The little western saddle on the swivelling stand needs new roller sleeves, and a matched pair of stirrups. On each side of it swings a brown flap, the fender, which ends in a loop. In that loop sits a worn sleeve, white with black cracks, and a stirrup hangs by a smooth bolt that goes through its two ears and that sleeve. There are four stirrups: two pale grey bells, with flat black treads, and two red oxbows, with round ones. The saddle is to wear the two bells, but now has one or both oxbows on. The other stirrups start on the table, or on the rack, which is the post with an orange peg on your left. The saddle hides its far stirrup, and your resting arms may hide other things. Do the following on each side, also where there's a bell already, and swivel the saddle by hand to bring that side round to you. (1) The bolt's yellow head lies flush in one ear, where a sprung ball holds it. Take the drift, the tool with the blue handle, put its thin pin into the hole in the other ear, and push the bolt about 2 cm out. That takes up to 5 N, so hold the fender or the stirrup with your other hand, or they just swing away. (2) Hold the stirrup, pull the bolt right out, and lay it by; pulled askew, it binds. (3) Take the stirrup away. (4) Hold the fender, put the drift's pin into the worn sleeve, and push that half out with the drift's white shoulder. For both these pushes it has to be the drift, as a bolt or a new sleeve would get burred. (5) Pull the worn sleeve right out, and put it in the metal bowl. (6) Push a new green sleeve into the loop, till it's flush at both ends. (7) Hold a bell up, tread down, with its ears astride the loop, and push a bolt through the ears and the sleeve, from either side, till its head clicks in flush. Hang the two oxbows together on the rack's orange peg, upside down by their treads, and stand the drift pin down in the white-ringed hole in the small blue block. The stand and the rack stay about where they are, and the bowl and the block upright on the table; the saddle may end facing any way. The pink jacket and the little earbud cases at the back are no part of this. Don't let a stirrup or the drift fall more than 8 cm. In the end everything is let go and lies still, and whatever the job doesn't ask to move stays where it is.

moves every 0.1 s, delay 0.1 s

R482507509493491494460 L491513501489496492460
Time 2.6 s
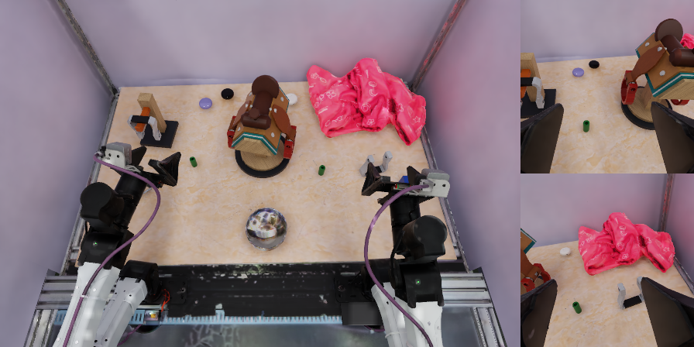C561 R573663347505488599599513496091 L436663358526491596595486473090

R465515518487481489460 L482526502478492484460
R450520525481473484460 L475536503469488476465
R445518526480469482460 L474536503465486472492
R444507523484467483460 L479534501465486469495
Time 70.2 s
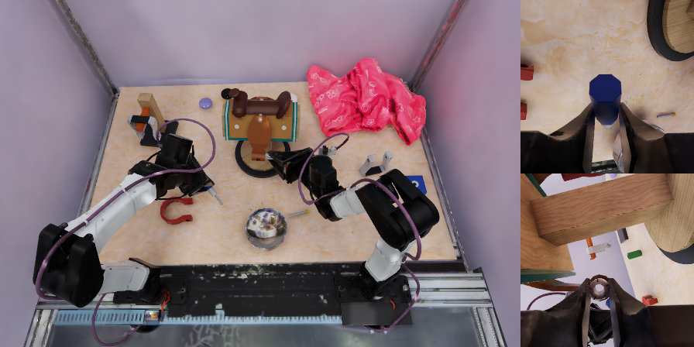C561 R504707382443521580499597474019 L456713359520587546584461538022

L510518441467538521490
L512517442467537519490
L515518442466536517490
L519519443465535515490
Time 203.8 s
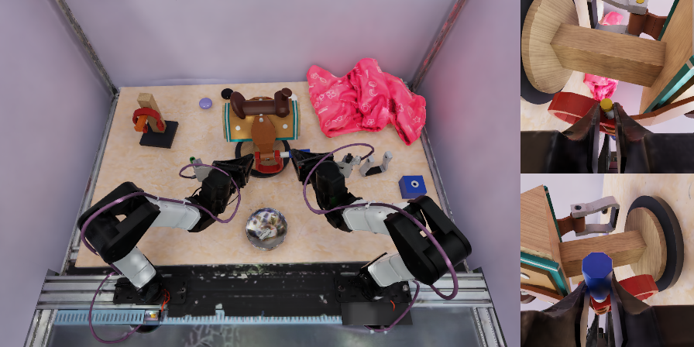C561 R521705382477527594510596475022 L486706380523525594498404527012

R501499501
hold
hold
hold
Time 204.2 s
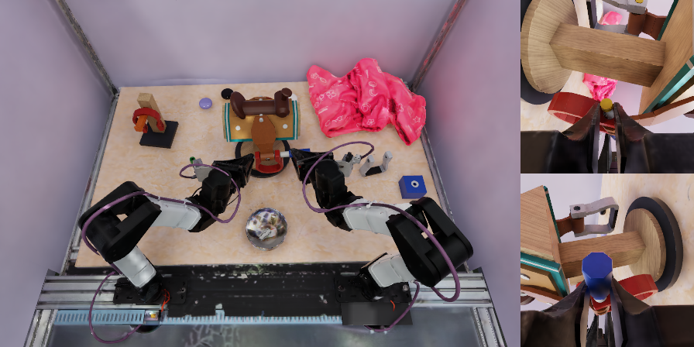C561 R521705382478528593512596474022 L486706380523525594498404526012

R504499501
R508499501
R511498501
R513499501
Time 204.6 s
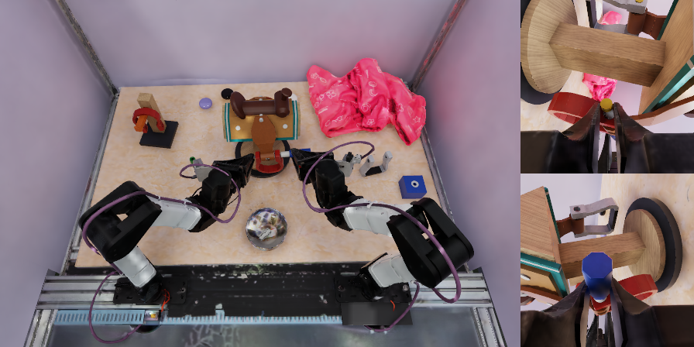C561 R522704382478528593512596474022 L486706380523525594498404526012

R514499500
R515500500
R513501499
R510502499
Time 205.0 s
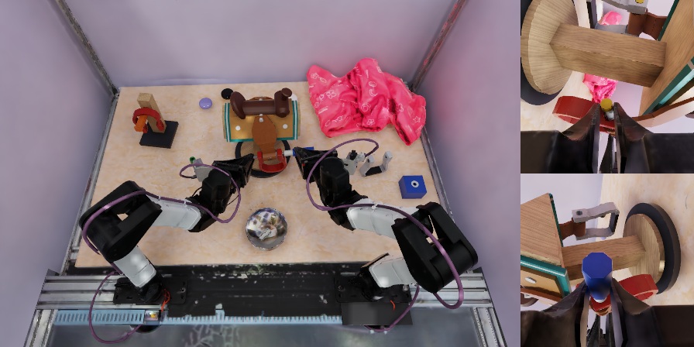C561 R525703382478529593513596474022 L486706380523525594498404526012

R508503499
R507503499
R507503499
R507503498
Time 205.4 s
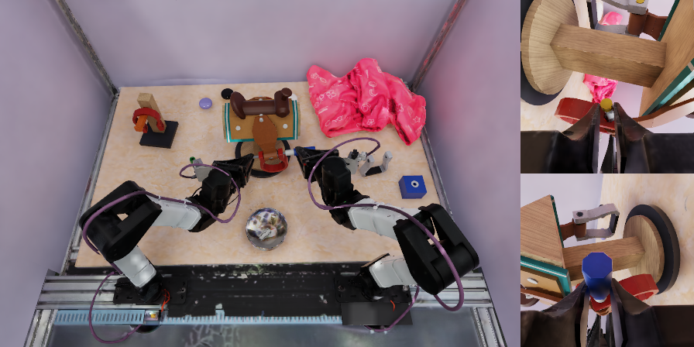C561 R525703382478529593513596474022 L486707380523525594498404526012

R506503498
R505503498
R502503499
R500503499
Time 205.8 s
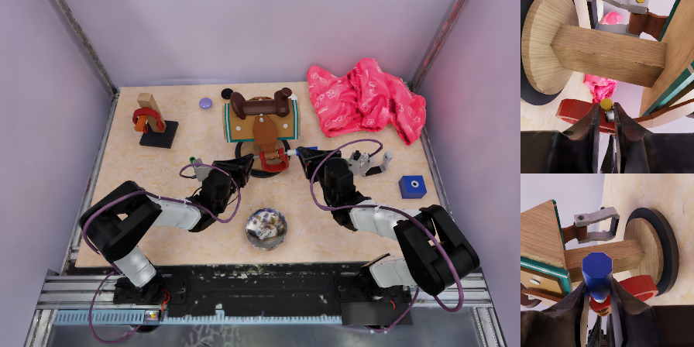C561 R527703382478528594512596475022 L486707380523525594498404526012

R500503499
R499503499
R499502499
R499502500
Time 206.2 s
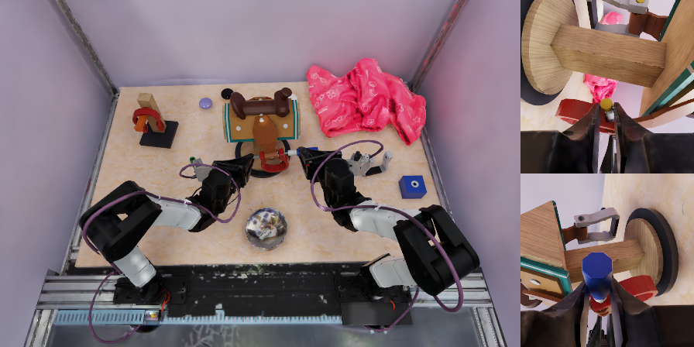C561 R527703382479527594511596474022 L486707380523525594498404526012

R499502500
R499502500
R499502500
R499502500
R499502500
R499502500
R499502500
R499502500
hold
R495502499
R492502499
R488502499
R486501499
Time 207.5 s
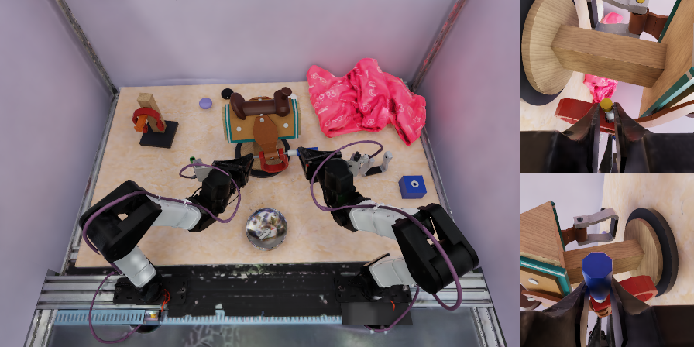C561 R527704382479527594510596474022 L486707380523525594498404526012

R484501499
R483500499
R485500500
R488499500
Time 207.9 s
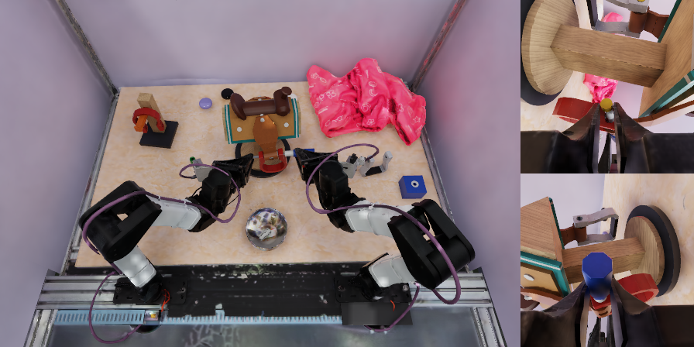C561 R524704382480527594510596475022 L486707380523525594498404527012

R491499500
R492499500
R492499500
R492499500
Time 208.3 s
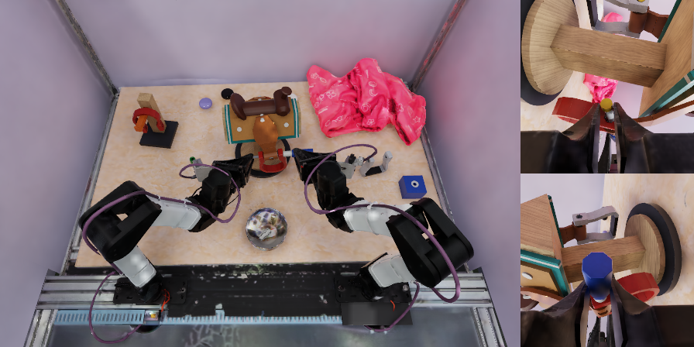C561 R523705382480527594510596475022 L486707380523525594498404527012

R496498500
R501498500
R506497500
R510497500
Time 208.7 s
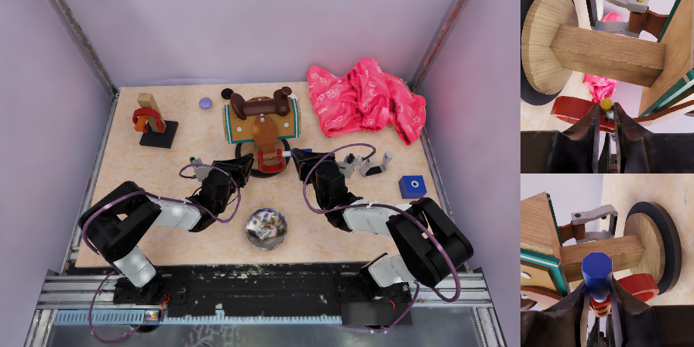C561 R523705382480528594510596474022 L486706380523525594498404526012

R512496500
R515496499
R513496499
R510497498
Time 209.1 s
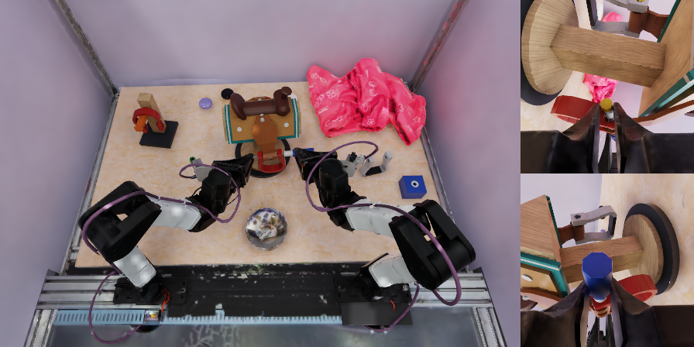C561 R525704382479529593511596473022 L486706380523525594498404526012

R507497498
R507497498
R507497498
R507497498
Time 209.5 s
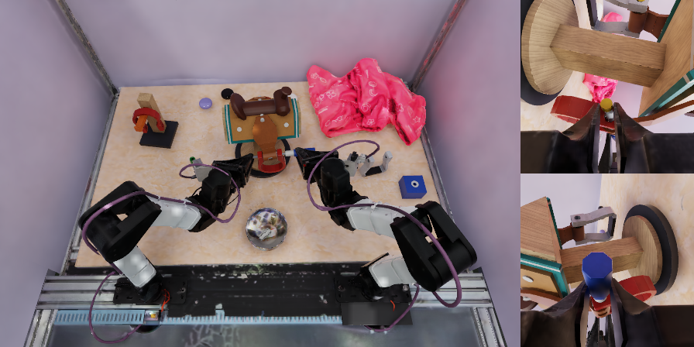C561 R525704382479529593511596473022 L486706380523525594498404526012

R506498498
R504498498
R501499498
R499499498
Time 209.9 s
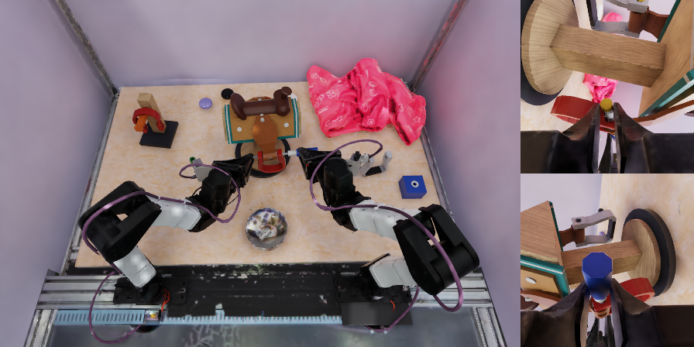C561 R527704382479529593512596473022 L486706380523525594498404526012

R499499499
hold
hold
hold
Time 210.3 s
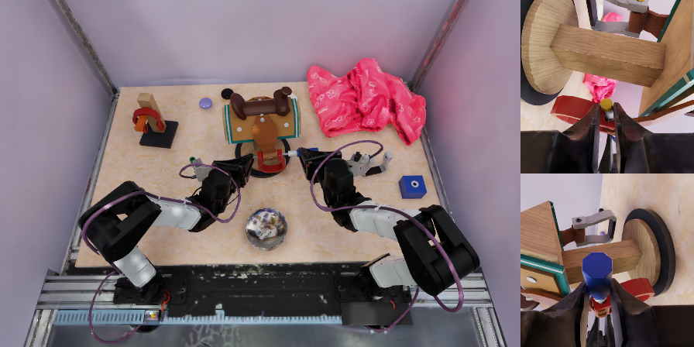C561 R527704382479528594512596474022 L486706380523525594498404526012

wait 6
R496500500
R493501500
R490502500
R488502501
R486503501
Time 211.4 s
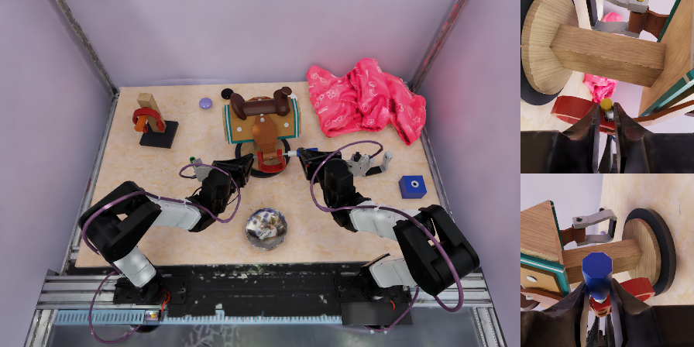C561 R527704382479528594512596474022 L486706380523525594498404526012

R485503501
R485503502
R485504502
R487503502
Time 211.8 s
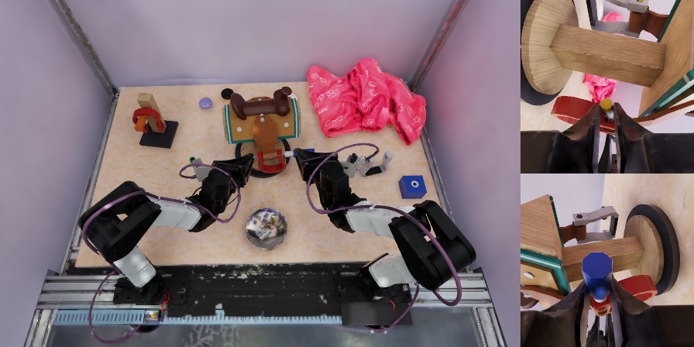C561 R524704382480526594511596475022 L486706380523525594498404526012

R489503502
R490502502
R490502502
R490502502
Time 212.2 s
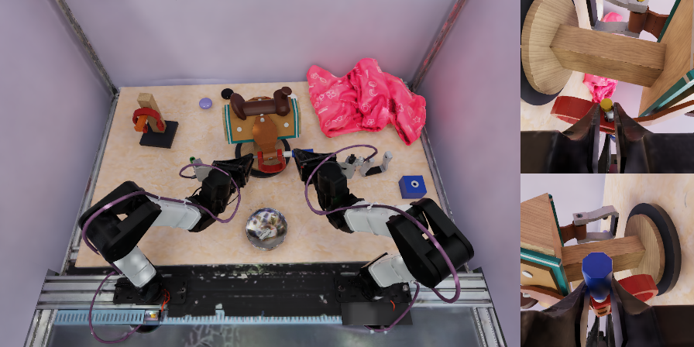C561 R524704382480526594510596475022 L486706380523525594498404526012

R490502502
R496502502
R503501502
R508500501
